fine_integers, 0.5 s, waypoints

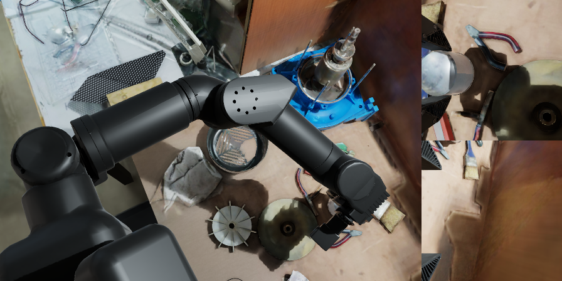R 485 -321 183, 78 24 -58, 29 -96 -1, 108. L 530 -30 40, 19 -1 -98, -35 93 -7, 66. Camera 171 21 1064, 10 23 -97, 91 -41 0
48487,-32070,18260,-26437,-3866,-13554,10800,52993,-3043,4035,-5391,29013,-603,6592

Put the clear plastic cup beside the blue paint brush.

48487,-32070,18260,-26437,-3866,-13554,10800,53043,-3210,2579,-5428,28991,-622,7849
